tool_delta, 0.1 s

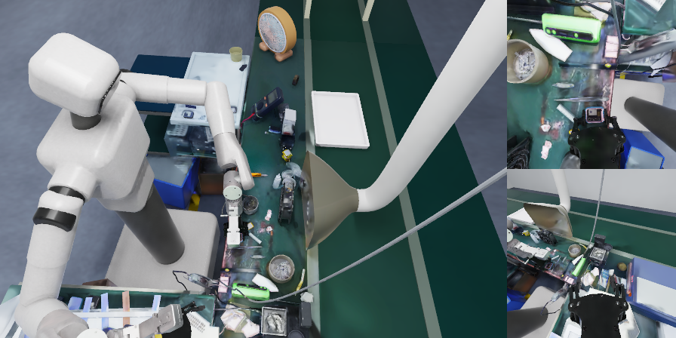R -124 826 104, 77 58 25, 31 0 -95, 70. L -63 1084 434, 2 95 -31, -100 0 -6, 43. Camera 1099, 0 83 56, 100 0 0

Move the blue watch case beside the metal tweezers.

L500500500500499500489
